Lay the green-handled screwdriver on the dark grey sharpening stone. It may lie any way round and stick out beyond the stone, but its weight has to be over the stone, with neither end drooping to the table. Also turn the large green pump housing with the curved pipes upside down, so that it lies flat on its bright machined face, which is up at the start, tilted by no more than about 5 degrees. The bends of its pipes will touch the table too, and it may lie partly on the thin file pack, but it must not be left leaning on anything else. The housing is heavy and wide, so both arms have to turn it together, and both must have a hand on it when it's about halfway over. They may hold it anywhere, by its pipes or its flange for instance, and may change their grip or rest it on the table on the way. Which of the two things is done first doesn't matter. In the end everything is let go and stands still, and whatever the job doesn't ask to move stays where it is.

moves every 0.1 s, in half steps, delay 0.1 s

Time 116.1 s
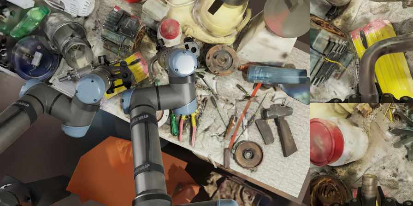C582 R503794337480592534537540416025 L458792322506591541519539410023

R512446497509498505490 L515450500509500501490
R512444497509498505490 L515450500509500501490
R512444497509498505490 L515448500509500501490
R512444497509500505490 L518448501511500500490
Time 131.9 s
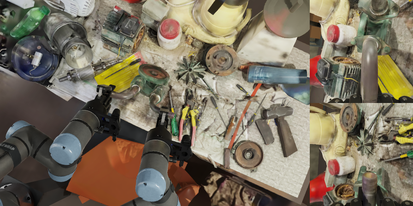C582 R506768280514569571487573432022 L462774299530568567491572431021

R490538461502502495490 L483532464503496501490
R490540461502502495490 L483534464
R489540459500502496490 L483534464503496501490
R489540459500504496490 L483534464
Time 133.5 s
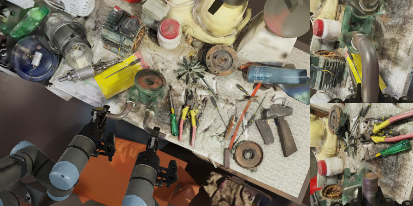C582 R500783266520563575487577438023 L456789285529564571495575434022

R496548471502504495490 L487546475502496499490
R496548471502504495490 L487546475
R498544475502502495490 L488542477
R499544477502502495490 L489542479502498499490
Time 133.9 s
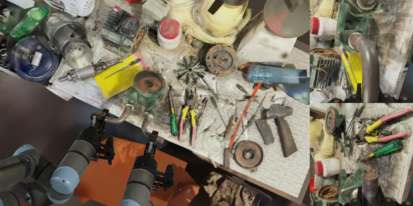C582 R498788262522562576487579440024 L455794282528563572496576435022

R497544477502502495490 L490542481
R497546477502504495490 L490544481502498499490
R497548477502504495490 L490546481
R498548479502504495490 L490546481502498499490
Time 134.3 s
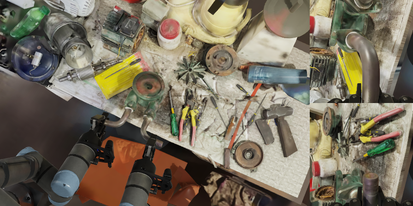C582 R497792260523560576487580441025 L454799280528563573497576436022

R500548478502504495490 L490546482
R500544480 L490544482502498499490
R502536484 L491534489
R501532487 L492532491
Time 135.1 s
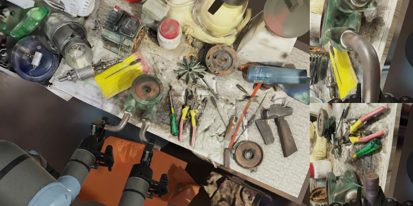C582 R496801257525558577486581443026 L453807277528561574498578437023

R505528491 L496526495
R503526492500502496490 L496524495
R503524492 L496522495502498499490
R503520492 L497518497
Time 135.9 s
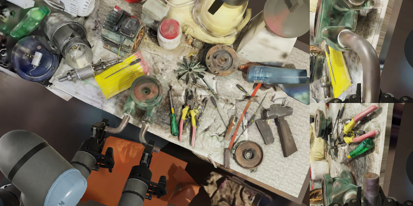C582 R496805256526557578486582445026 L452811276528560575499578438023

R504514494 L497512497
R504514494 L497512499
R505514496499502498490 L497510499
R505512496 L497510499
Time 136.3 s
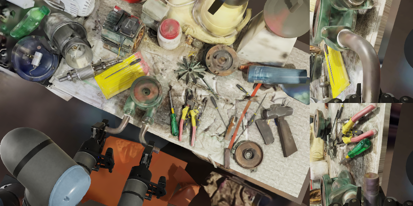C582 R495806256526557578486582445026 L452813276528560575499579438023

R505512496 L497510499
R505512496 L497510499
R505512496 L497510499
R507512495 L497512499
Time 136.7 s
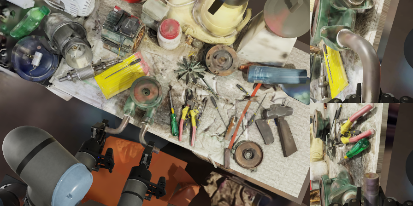C582 R495807255527557578486582445026 L452813276528560575499579438023

R507512495 L497512497
R507512495500502496490 L497512497501500502490
R507510495 L497510499
R505508496 L497508499
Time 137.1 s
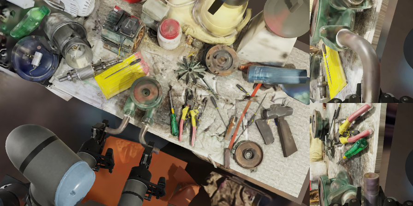C582 R495808255527556578486583445026 L452814276528559575499579438023

R506506498 L497506499
R506504498 L497504499
R506504498
R506504498
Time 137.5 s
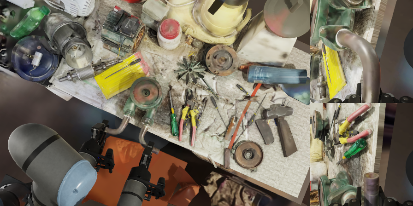C582 R495808255528556578486583446026 L452815276528559575498579439023

R506504498
R506504498
R506502498
R504502498
R504502498
R504502498
R504502498
R504502498
R504502498
R504502498
R504502498
R504502498
R504502498
R504500498500500500524 L496500502500498500527
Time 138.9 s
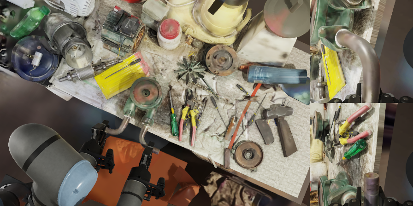C582 R496808255528556578487583446026 L452815276528560575498579439023

R503500497500500500524 L496500500500498500527
R502500495500500500524 L496498500500498500527
R502498495500500500524 L495496498500498500527
R500494489494500502523 L495490489494500500525
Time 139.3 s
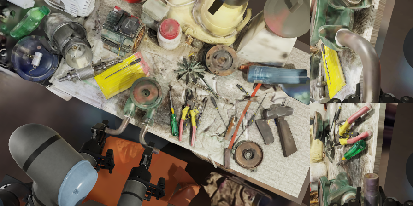C582 R496809254529556578487583445047 L451815275527560576498579439045

R495488487490502507506 L495482478490502502508
R494484485484504509500 L495474472486504502500
R492482482481506510500 L494470466482504503500
R495482483481506510500 L492470466482504503500
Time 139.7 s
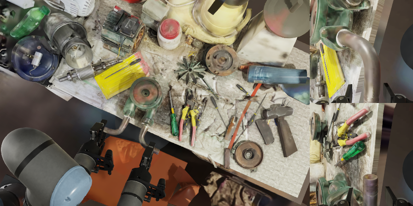C582 R496807252528561574485579441050 L451812272527564572496575435050

R491478480471508514500 L490468467473506507500
R489474479464510517500 L489468470465510508500
R490468481455514521500 L489466474455512511500
R488464481449516524500 L489466479451514512500
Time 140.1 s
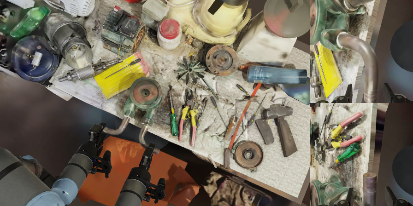C582 R495805250528570566479571433050 L450809270527572564492568427050

R489460485446516525500 L488464481446514512500
R491456489445516523500 L489460485446512512500
R492452492443516524500 L490456491445512513500
R494450496443514524500 L491452493445512513500
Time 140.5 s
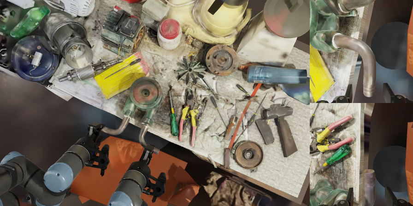C582 R494802249524586546468551420050 L449806268526586544484549414050

R494446500450512521500 L490450498451512512500
R494444502457510521500 L490448498456510510500
R493444505462510518500 L489446500462508507500
R493448505469508515500 L492450501470506506500
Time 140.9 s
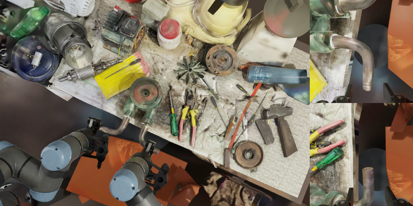C582 R494795248518595523460529413050 L448800267522595523477528407050

R495462504479506511500 L494462500478504505500
R495474504486504508500 L496474502487502501500
R496484502493502505500 L498484501494502500500
R496490502 L498492501
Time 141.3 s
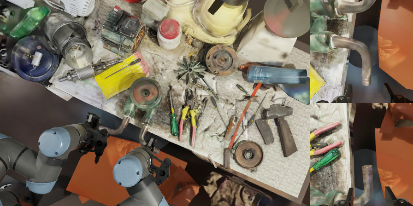C582 R494792249516597516457521412050 L447796267521596516475521405050

R496494502 L500494500
R497494503 L501496502
R497496503
R497496503
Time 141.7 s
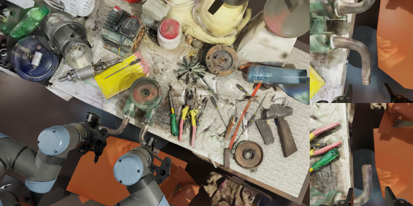C582 R493792249515598515457521412050 L447796267521596515475521405050

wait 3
R501500502500496500500
R502502504497490499500
R503502507495486498500
R504504509495480498500
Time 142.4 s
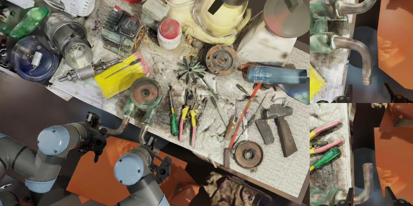C582 R493791249514598516459521411050 L447796268522596516475521405050

R505506513492474497500
R506506515490468498500
R508506518490462496500
R509506522488456497500
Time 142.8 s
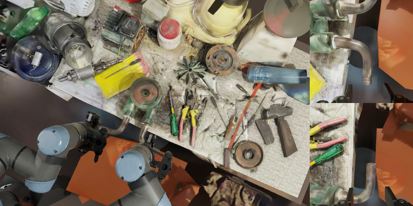C582 R494791251514598515470518406050 L447796268522596516475521405050

R511508526488450497500
R512510528486446497500
R513510531486442497500
R514512533486438497500
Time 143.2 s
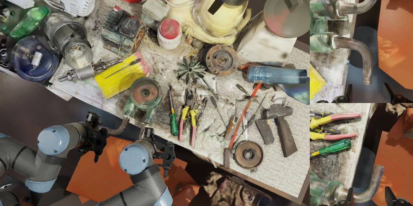C582 R495792255512599512494513401050 L447796268522596516475521405050

R517512534486434497500
R517514536484432498500
R520514537484428498500
R522514541485426500500
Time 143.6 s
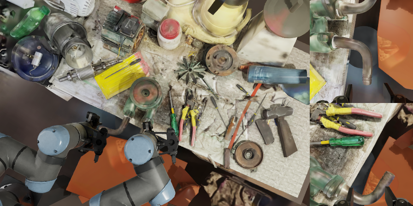C582 R497793259510599510518508402050 L447796268522596516475521405050

R524516542485424500500
R524518542486424502500
R527518543487422501500
R527520543488422503500
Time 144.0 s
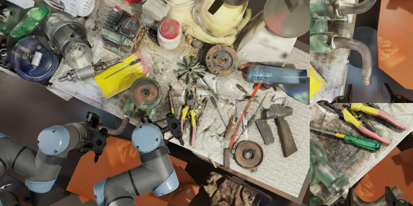C582 R499795264507600506548502413050 L447796268522596516475521405050

R529520542488422503500
R531520541489422505500
R531522541489422505500
R532522541492424506500
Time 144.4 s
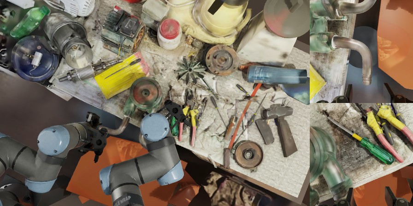C582 R503797270503600504577500436050 L447796268521596516475521405050

R532522541492424506500
R533522538494426507500
R533522538494430507500
R534522535496432506500
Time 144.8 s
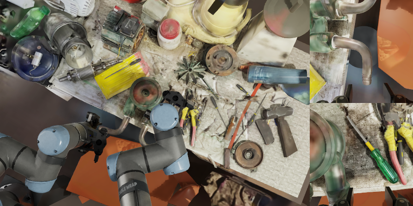C582 R507799275500600502593501463050 L447796268521596516475521405050

R534522534497436508500
R532522530497438508500
R531520528499442507500
R528520525499448507500
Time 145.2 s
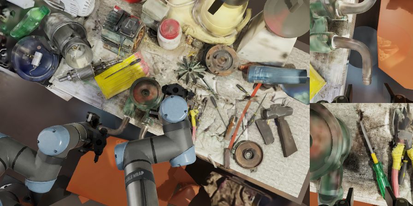C582 R511801279496600500599504488050 L447796268521596516475521405050

R527518523498452505500
R524516520500458504500
R520516517500464504500
R519514514500470504500
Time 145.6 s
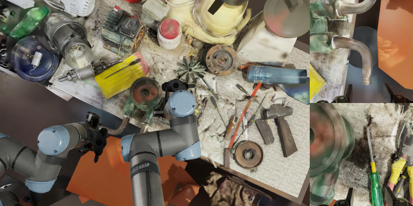C582 R514803282494600500600506505050 L447796268521596516475521405050

R515512509499476503500
R509510507499484503500
R506508504498490501500
R504506500
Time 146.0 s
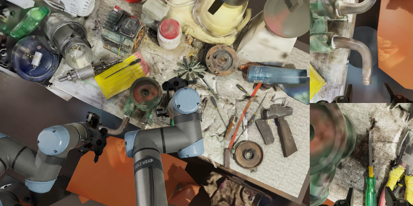C582 R515803283493600499599507515050 L447796268521596516475521405050

R502504499
R502504499
R501504497
hold
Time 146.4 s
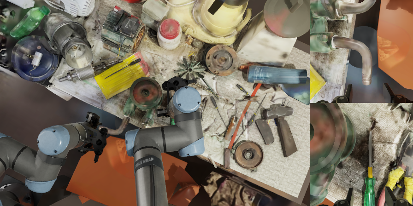C582 R515804283493600499599507516050 L447796268521596516475521405050

hold
hold
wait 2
R499512498500502500479
R501524497500502500479
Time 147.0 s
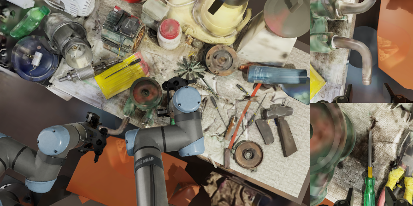C582 R516804283493600498599507515050 L447796268522596516475521405050

R500534496500502500479
R502542495500504500490
R502542495500504500490
R502544495
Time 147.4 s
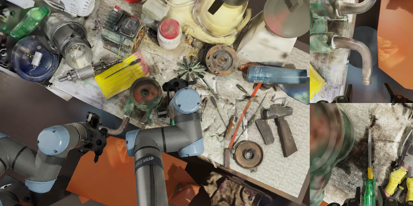C582 R516808283493600498599507514029 L447796268522596516475521405050

R501546497
R501548497
R500546500
R500540500
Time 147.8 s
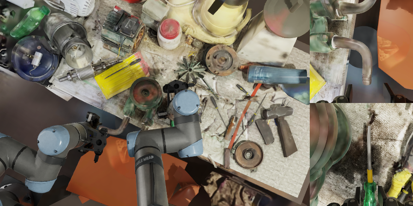C582 R516814282493600498599507513029 L447796268522596516475521405050

R500534500
R500524500500500500471
R500514500500500500471
R500508500500500500471
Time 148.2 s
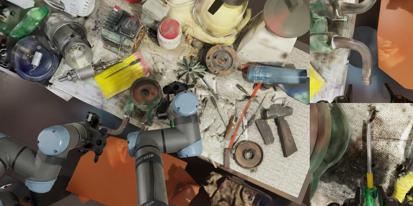C582 R516817282493600498599507513029 L447796268522596516475521405050

R500504500
R500502500500500500480
R500502500500500500480
R500502500500500500480
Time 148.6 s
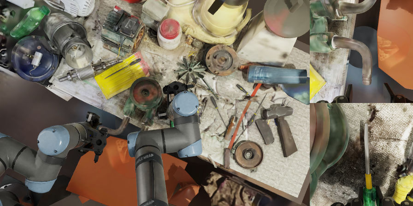C582 R516817282493600498599507513021 L447796268522596516475521405050

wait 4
R500490500
R500478500
R500466500
R500454500
R499452503
R501450502
R499450503
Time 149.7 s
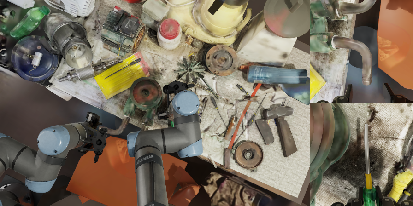C582 R516813282493600498599507513021 L447796268522596516475521405050

R499448503
R500446504
R500450504
R500460504
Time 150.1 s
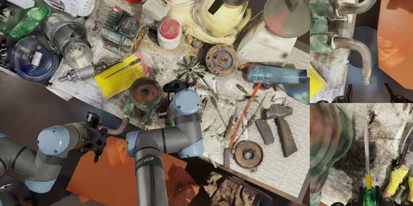C582 R516808282493600498599507513021 L447796268522596516475521405050

R499472503
R501482502
R501488502
R501490502
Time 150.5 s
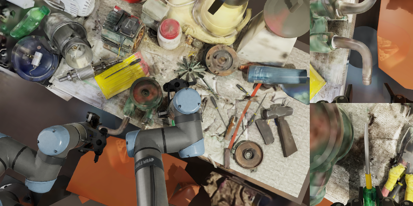C582 R516805282493600498599507513021 L447796268522596516475521405050

R499492503
R499494503
R499496503
hold
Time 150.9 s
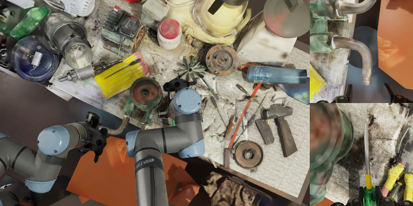C582 R516804282493600498599507513021 L447796268522596516475521405050

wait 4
R509500501500498500490
R531500506500494500490
R567500511500490500490
R613500515499484498490
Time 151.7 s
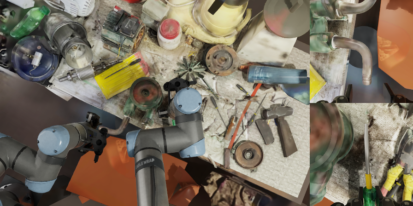C582 R519804283493600499599507515021 L447796268522596516475521405050

R657500516499478498490
R697498514498474496490
R731498507498468496490
R757498496497466497490
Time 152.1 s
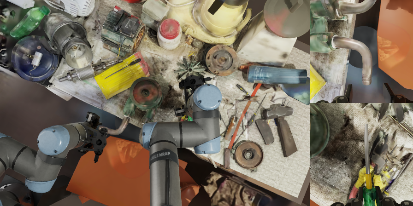C582 R541803285494600498596506526021 L447796268522596516475521405050

R704498490497472497490
R712500478497472499490
R716500465496472500490
R730500453496470500490
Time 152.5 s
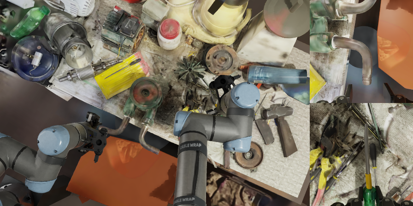C582 R567803283496600496593506537021 L447796268522596516475521405050

R731500441496470500490
R714500436496472502490
R680500439496476502490
R635502449496482502490
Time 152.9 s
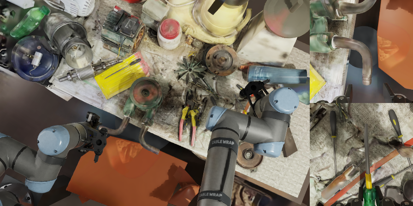C582 R593802277496600494587506548021 L447796268522596516475521405050

R589502464498488501490
R552504478498494501490
R528504488
R514504492
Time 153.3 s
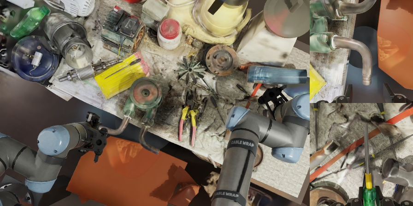C582 R600802274496600494586507551021 L447796268522596516475521405050

R507504495
R503504497
R501504497
hold
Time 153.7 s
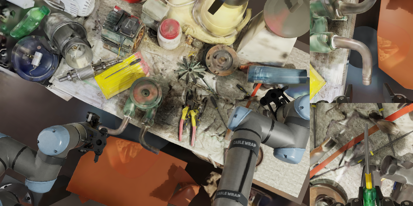C582 R601802273496600493586507551021 L447796268522596516475521405050

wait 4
R500510500
R500518500
R500526500
R502530499
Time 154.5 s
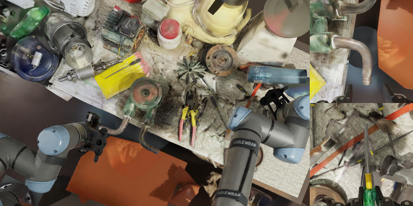C582 R601804273496600493586507551021 L447796268522596516475521405050

R502532499
R502530499
R501528497
R501526497
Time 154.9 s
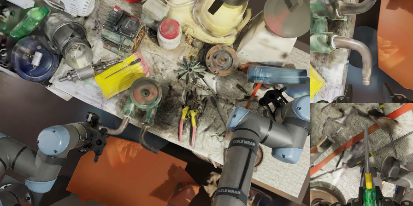C582 R602807273496600493586507551021 L447796268522596516475521405050

R501522497
R502520499
R502518499
R500518500
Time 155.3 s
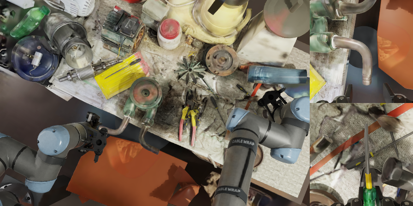C582 R602810273496600493586507551021 L447796268522596516475521405050

R500516500
R499514498
R499512498
R499512498
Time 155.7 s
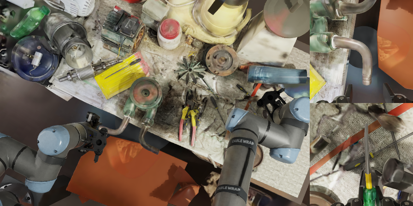C582 R602812273496600493586507551021 L447796268522596516475521405050

R500510500
R500508500
R500508500
R502508499
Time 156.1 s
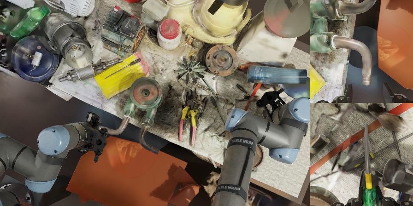C582 R602813273496600493586507551021 L447796268522596516475521405050

R502508499
R500510500
R500510500
R499510498
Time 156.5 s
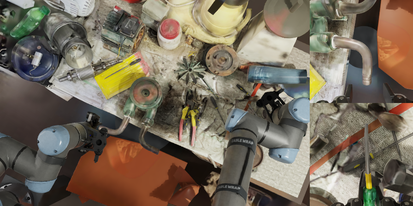C582 R602814273496600493586507551021 L447796268522596516475521405050

R499510498
R499508498
R500506500
R500504500
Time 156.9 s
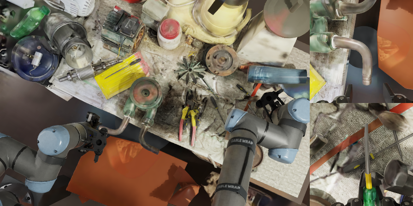C582 R602815273496600493586507551021 L447796268522596516475521405050

hold
hold
R500500500500500500514
R500500500500500500509
